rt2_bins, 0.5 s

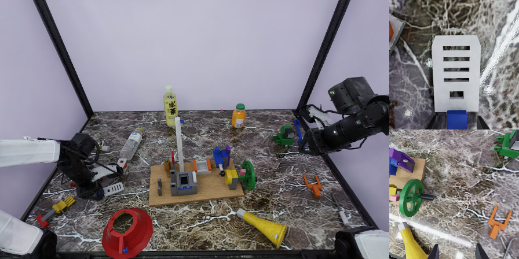R 238 -331 223, 43 21 -88, 27 -96 -10, 35. L 226 345 16, 6 -15 -99, -88 -48 2, 40. Camera -171 -6 653, 76 1 -65, 0 -100 -1

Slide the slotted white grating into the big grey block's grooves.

0 128 128 128 128 128 128 161 128 128 128 127 127 128 242
